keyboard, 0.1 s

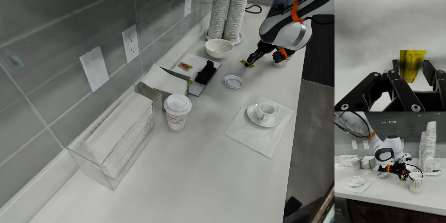R 438 562 856, -21 93 30, -80 1 -60, 40. Camera 576, 0 74 67, 100 -1 0

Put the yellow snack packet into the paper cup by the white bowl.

> x39
